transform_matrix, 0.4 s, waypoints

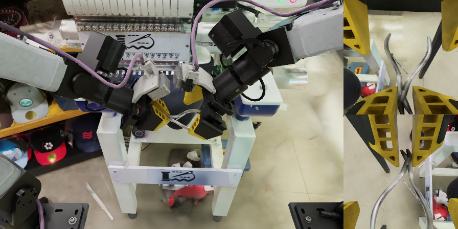R 199 -9 101, -4 66 -75, 100 5 -1, 90. L 200 51 93, 3 -83 -56, -100 -3 0, 15. Camera -193 33 510, 69 0 -72, 0 -100 0
right matrix: -0.037 0.998 -0.041 0.199 0.751 0.055 0.658 -0.009 0.659 -0.006 -0.752 0.101; gripper: 0.090
left matrix: 0.017 -0.999 0.029 0.200 -0.556 -0.033 -0.831 0.051 0.831 -0.002 -0.556 0.093; gripper: 0.015

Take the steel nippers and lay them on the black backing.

right matrix: 0.231 0.949 0.213 0.245 0.691 -0.315 0.651 -0.131 0.685 -0.003 -0.729 0.111
left matrix: 0.156 -0.965 0.209 0.221 -0.532 -0.260 -0.806 0.193 0.833 0.014 -0.554 0.091; gripper: 0.000
